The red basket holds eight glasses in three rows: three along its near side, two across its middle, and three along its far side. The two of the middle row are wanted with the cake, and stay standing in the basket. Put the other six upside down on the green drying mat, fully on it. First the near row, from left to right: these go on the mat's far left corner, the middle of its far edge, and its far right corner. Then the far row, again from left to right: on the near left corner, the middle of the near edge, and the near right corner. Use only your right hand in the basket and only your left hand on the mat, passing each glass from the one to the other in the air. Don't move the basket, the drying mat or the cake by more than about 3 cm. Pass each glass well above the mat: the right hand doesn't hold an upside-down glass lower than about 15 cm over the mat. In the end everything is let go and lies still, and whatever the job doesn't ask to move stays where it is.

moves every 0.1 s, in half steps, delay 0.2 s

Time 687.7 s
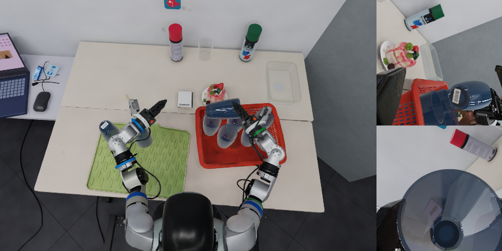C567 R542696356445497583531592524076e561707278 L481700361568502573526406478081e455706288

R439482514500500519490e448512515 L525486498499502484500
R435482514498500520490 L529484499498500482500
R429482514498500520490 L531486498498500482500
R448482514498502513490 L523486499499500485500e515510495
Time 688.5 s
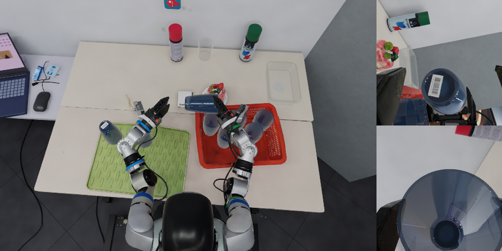C567 R525698362450493586509599513076e545713281 L485699362564492576506401484081e462710287

R462474500504496507490 L523490494502504495500
R461474498506496504490 L521490495502504495500
R460476499503496503490 L523490494503504497500
R461476498505496502490 L521490495503504497500
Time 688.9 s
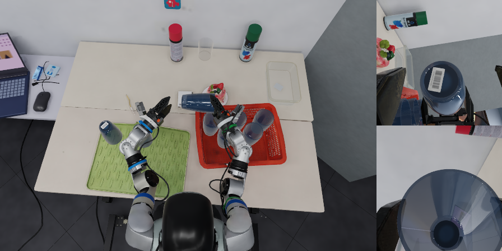C567 R522698363451492587504599511076e541714281 L486699362563490577501401486081e464711286

R463478498505496502490 L521490495502504495500
R465478497507494502490 L521490495501506497500
R469476496506494500490 L519490494502506499500
R473476496508494497490 L519490494504506501500
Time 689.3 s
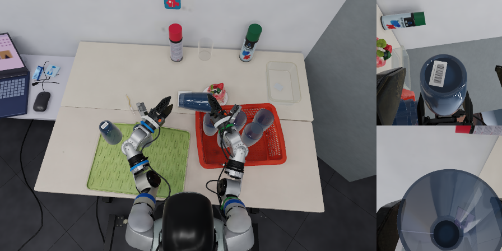C567 R519698363453492588501600509076e539714280 L487699362562489577498401487081e465711286

R473478494508494497490 L519486494504506501500
R473478494508492497490 L521488493505506502500
R475476494508492497490 L517490494503506503500
R479482494506494500490 L511492496
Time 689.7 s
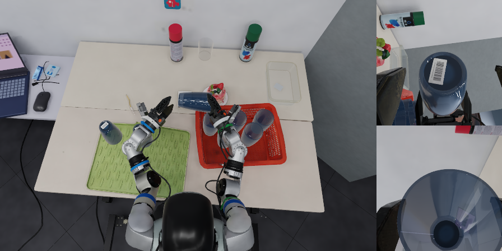C567 R519698363453492588501600509076e538714281 L487699362563488577498401487081e465711286

R488488496 L506496498
R495490498
R497496499
hold
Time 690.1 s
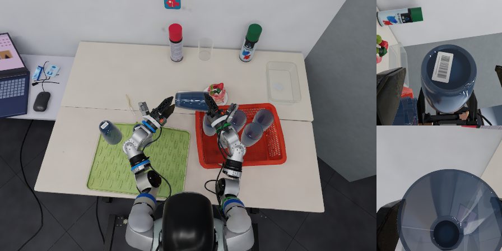C567 R516695363451490587502599512076e538714281 L489698361564488576498401486081e466711286

hold
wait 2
L526496508
L554492515
L560498520
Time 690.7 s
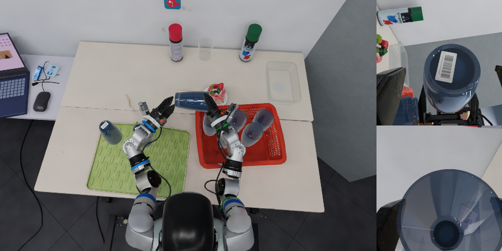C567 R516695363451489586501599513076e538714281 L490698361565488575498401486081e466711286

L549504519
L528506514
L517506507
L507506502
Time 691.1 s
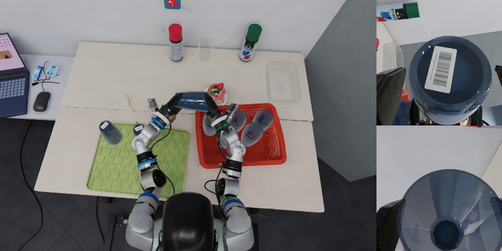C567 R516695363451490586501599513076e538714281 L498696364565487575497401485081e470709287

L506504500
L504504501501500502467
L504504501501500502467
L503504501501500502479
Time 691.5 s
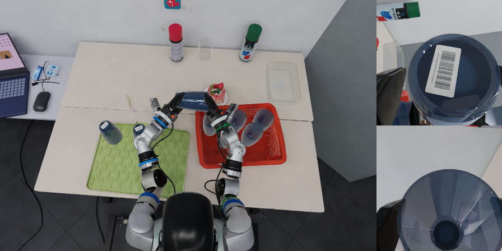C567 R516695363451490586501599512076e538714281 L500696365565487575498401485075e470709287

L502504499499500503485
L502504499498500501485
L502504499498500501485
R500500500499498498514
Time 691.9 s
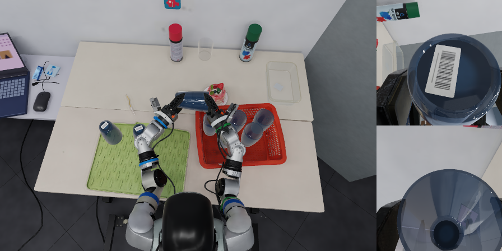C567 R516695363451490587501599512076e538714281 L500696365564487575498401485063e471709287

R500500500499498498507
R500500500500500500505
hold
hold
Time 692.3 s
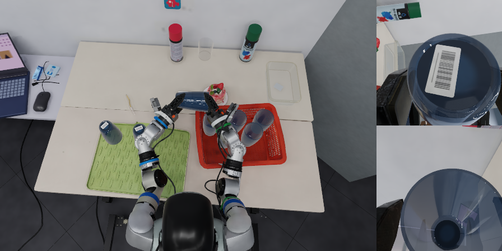C567 R516695363451490586501599512081e538714281 L500697365564488576498401486063e471709287

hold
R518504496501498491500 L485502494507504508490
R535508492503496484500 L473504488513508519490
R534514488504492473500 L478512480519516530490
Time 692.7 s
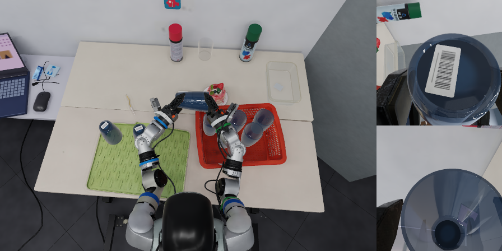C567 R516695363450490586502599512081e539714281 L500697365565488575499401485063e470709288

R525520485505490466500 L484518478520516535490
R514532485503488459500 L495510472524520534490
R507538485502486455500 L497506472524520534490
R507540485502488455500 L496506470524522534490
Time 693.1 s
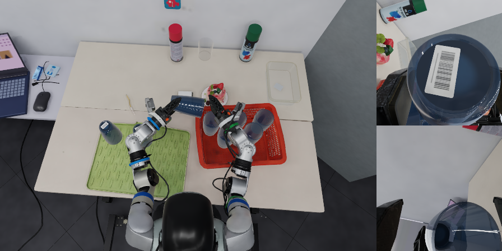C567 R521695360445494583516597518081e545712281 L495699362572493569515404475063e463708288

R509536484502488455500 L491504473525520536490
R507532485504488456500 L492504471525520536490
R512532485504490456500 L491504473524518534490
R512530485504490456500 L488502472526520533490
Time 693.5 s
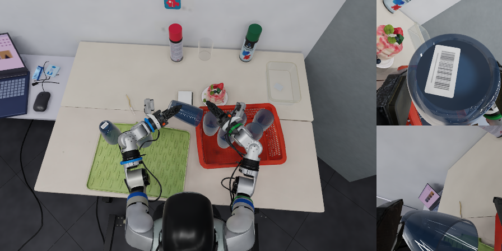C567 R522700357438507578539589524081e551710281 L494702356581502559531414460063e456706288

R514528485504490456500 L487504473526518533490
R514528485504490456500 L487506473526520533490
R516528486506490456500 L487504475526520533490
R521526487506490456500 L484504478526518533490
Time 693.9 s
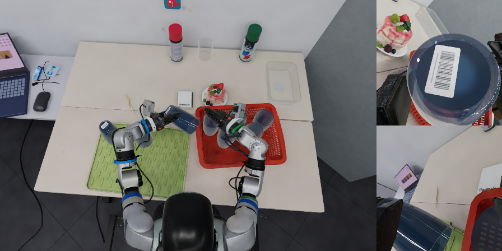C567 R523704354435521573559575531081e556707281 L493704351586513550543429445063e450704287

R523524488506490456500 L488504479526518533490
R521520488506492456500 L488506479526520533490
R524520490506492456500 L487512479524520534490
R524516490507492458500 L487514481524520534490
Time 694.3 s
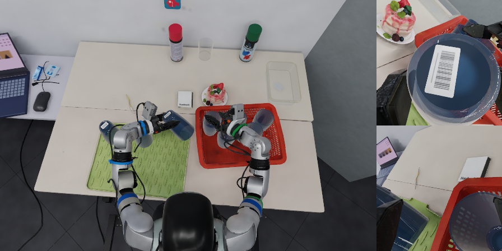C567 R524708351436535568573556540081e561704281 L491707346587527541549447431063e446702286

R527516491507492458500 L490516484526520533490
R527516491507492458500 L491520486526518533490
R525518494506494456500 L494524487526520533490
R525520498505496460500 L496524489523518530490
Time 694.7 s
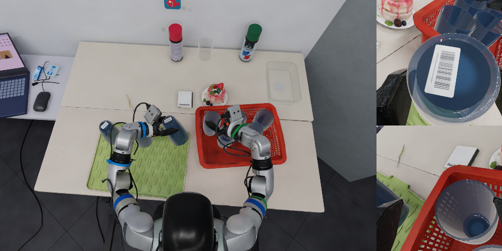C567 R526711348440548564580535549081e564700281 L490712342585541533548467419063e443700285

R522518501505496466500 L496522495521514525490
R522516503506498473500 L495516498517510520490
R521508506506502481500 L494506502515506514490
R520504508506504487500 L493500504512504511490
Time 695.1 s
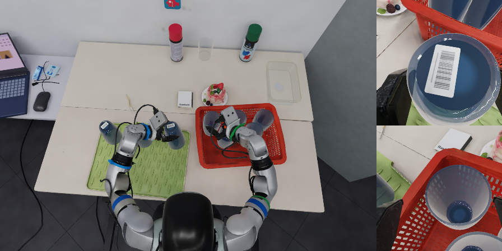C567 R527715346447560561582515556081e565697281 L491719339580553528542484410063e441700284

R521502512505504490500 L494500506511502507490
R521502512504506488500 L494502506511502507490
R521502512506506487500 L494500506511502507490
R521504512507506489500 L494500506511502507490
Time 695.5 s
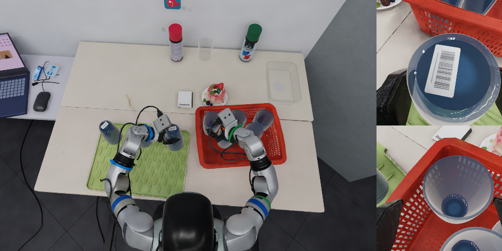C567 R527717345451564560581507559081e565696281 L492722338577558526538491408063e441700284

R520502510506506492500 L492496509510500503490
R521496512505506496500 L493490511508498499490
R521494512504508499500 L491486511506496498490
R522492514504508501500 L491484511506496498490
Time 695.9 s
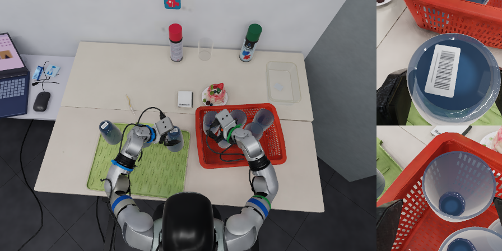C567 R527719345453566559580502560081e565696281 L492725337575561525535495406063e441701283

R520490514504508501500 L491484511506496498490
R520490514504510501500 L491484511506496498490
R517492511504508501500 L491484511505496496490
R511494507 L494490508
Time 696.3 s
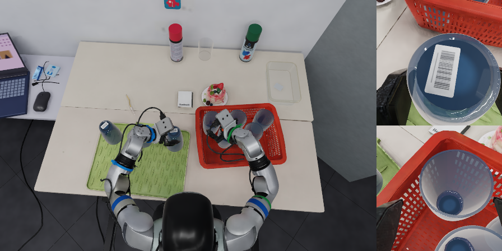C567 R528719345454566560580502560081e565696281 L492725337575561526535496406063e441701283

R505500502 L498494505
R504500501
hold
hold
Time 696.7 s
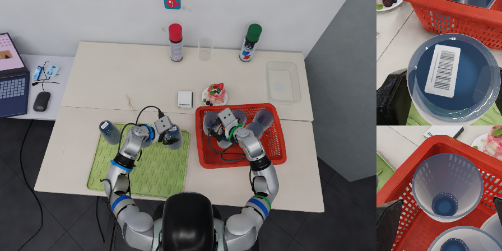C567 R529718346455565562581501558081e565696281 L491723338575559528536498407063e441701283

hold
hold
R496504506 L499510498
R491508511 L501520497
R487516517 L502526499
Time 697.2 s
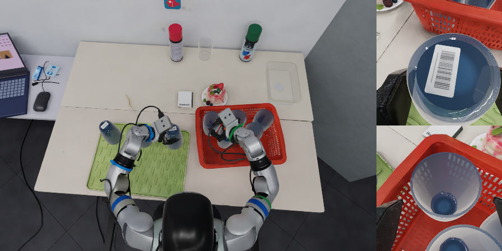C567 R530718346455565562582501558081e565696281 L491723338575559528536498407063e441701283

R483522518 L504526501
R484524520 L504522499
R485522518 L503518497
R487518517 L503514497
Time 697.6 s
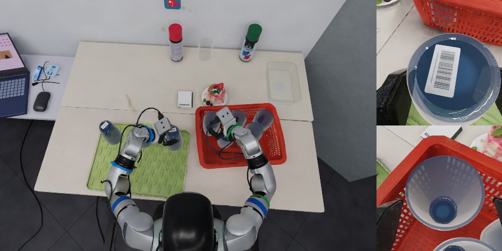C567 R528721349456565562582501557081e563697282 L491727338575559529537498407063e441703282

R489512512 L504512499
R489508510 L506510498
R489506510 L505510496
R487508511 L505510496
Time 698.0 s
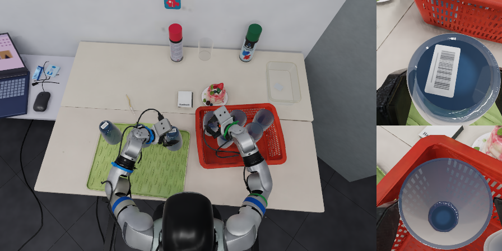C567 R526724352456565562582501557081e561697283 L491728338575559529537498407063e441703282

R491506510 L505510496
R491504510 L506508498
R490502508 L505508496
R491502505 L505506496
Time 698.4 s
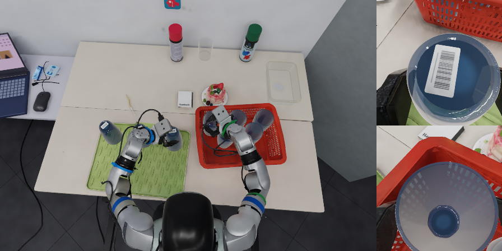C567 R525726353456565563582501557081e559697284 L491729338575559529537498407063e441704282

R492500503 L505504496
R494498500 L505504496
R494498500 L505504496
R494496500 L505504496
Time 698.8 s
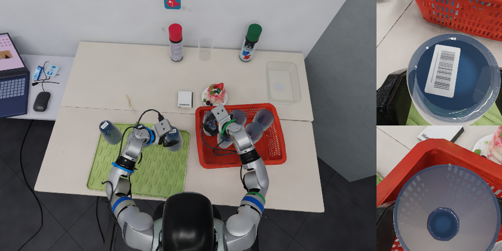C567 R525726354456565563582501557081e558697285 L491730338575559529537498407063e441704282

R494498500 L503502497
R496498499 L503502497
L503502497
hold
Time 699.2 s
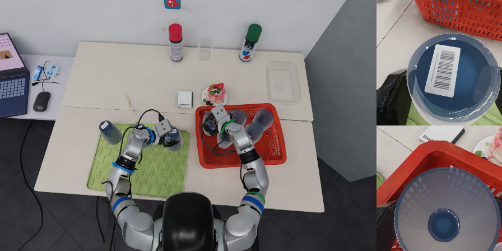C567 R524726354456564563582501557081e558697285 L491730338575559529537498407063e441704282

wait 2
R500500500500500500479 L500502500498500501519
R500500500500500500479 L500502500498500501519
R500500500500500500485 L498502501500500500514
R500500500500500500485 L495498504
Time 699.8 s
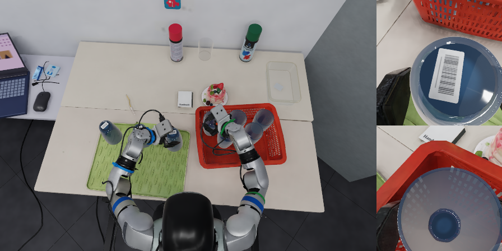C567 R524726354456565562582501557076e558697285 L491730338575560528536498407073e442704282

R500500500500500500485 L495496504
L495496504
L497498503
R501476502 L494476502499496496500
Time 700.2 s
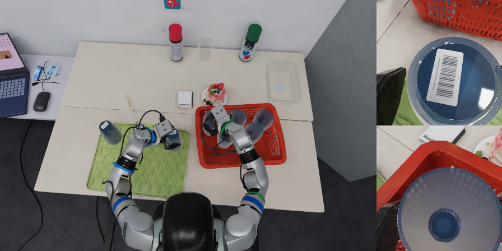C567 R524726354456565562582501557076e558697285 L491731338575560528536498407081e442704282

R501450502499502503490 L490456501495494491500
R504426507497506510490 L504452505490490484500
R508418510495510516490 L520456510488488479500
R510416511494510519490 L530464515487486475500
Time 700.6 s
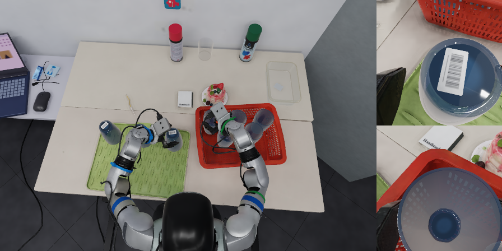C567 R524721355457565563582500557076e558694286 L490727339576558530539496408081e441703282

R508448506494508515490 L519478513490490484500
R513448506494510519490 L519478513490490482500
R515438507492512526490 L525474517488488479500
R514430510495512529490 L529472516488488477500
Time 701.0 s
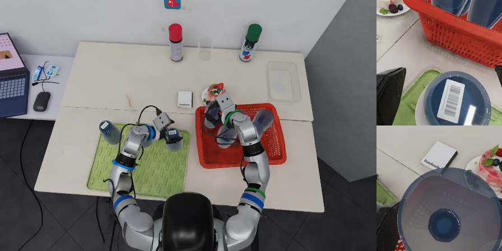C567 R526708357455563564585508552076e556686289 L493721341580551532545486412081e444703284

R518446504493514536490 L527472518485484474500
R519458500493514541490 L524468521483480470500
R516464499495512546490 L522466522480480465500
R512470498495512548490 L515466520480480465500
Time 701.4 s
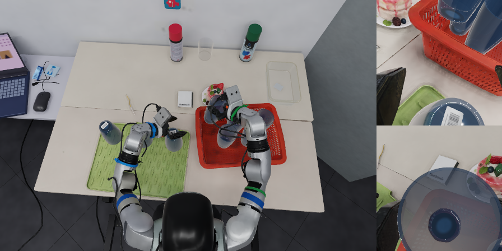C567 R528698358451558565586524544076e556681289 L497717344583543536550473418081e447703286

R506480498496510550490 L508468516480482465500
R501486497496510550490 L502470512481482464500
R490488501498508551490 L492474509479482463500
R479486505500508551490 L485476507479484463500
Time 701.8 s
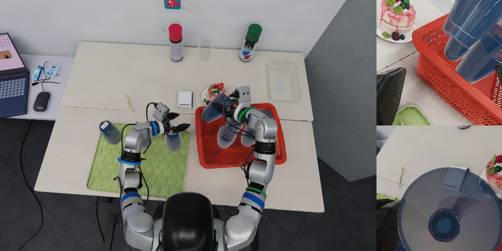C567 R531696358443546568580548535076e558684288 L499712348585530543552453429081e451704287

R470484510500508551490 L481478506479484463500
R469480515500508551490 L479478505479486463500
R465484516498508551490 L479478505479486463500
R468486519498510551490 L475476506479486463500
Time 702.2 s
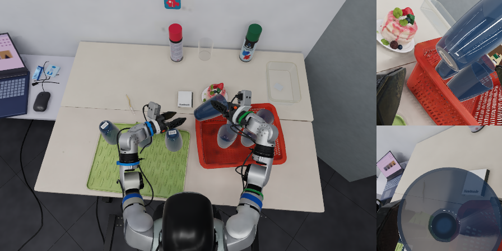C567 R528697359436532570566570529076e557691287 L495708351584517551548434442081e452707286

R465490516496510550490 L479476507479488463500
R472484518498512549490 L476474510481488462500
R470482512498510549490 L483472512481488462500
R477480512498512549490 L486468515481488462500
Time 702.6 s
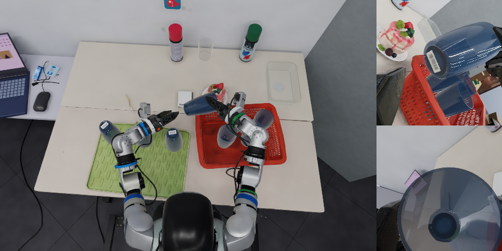C567 R521697362434516573545587522076e552698288 L489704353581505559537418456081e453708286

R476480510498512549490 L492466520481488462500
R478482510497512547490 L496472520481490464500
R485482505500508532490 L504480511490496476500
R491480503500506523490 L508486512491496480500
